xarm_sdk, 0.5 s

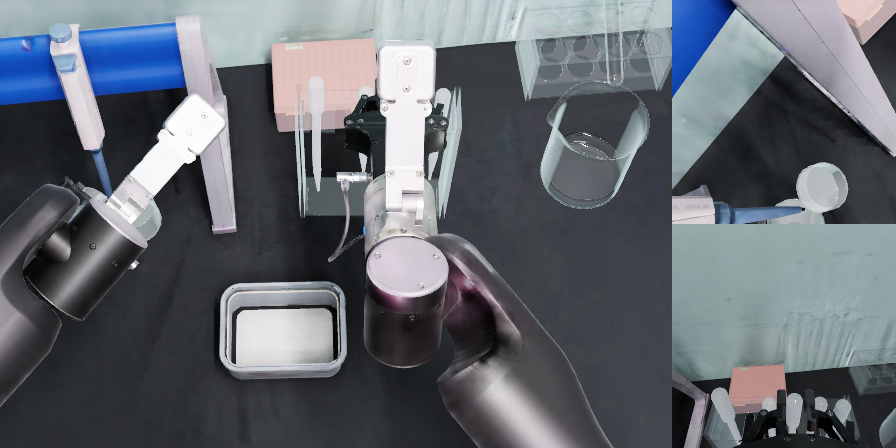R 634 -64 227, 94 -4 -34, -5 -100 0, 17. L 609 228 68, 59 13 -79, -50 -71 -49, 53. Camera 85 10 1064, 45 -2 -89, -4 -100 0
right.set_servo_cartesian([633.8, -63.9, 226.5, -179.4, -70.3, -3.3])
right.set_gripper_position(206)
left.set_servo_cartesian([609.4, 227.5, 68.4, -148.2, -20.9, -47.4])
left.set_gripper_position(649)

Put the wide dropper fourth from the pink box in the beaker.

right.set_servo_cartesian([636.7, -64.1, 222.9, -179.6, -70.3, -3.1])
right.set_gripper_position(136)
left.set_servo_cartesian([617.4, 217.3, 76.3, -149.1, -27.7, -47.2])
left.set_gripper_position(619)
